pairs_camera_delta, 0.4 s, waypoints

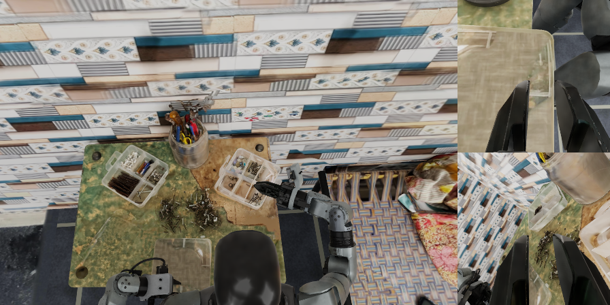R 82 91 971, -91 -29 30, 34 -11 93, 18. L -143 379 982, 75 29 60, 2 89 -46, 20. Camera 1095, 1 -45 -89

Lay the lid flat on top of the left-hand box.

R: position x=+0 y=+0 z=+0 grip=+1 | L: position x=-1 y=+12 z=-4 rotation rx=+0.4 ry=+0.1 rz=+2.3 grip=+1
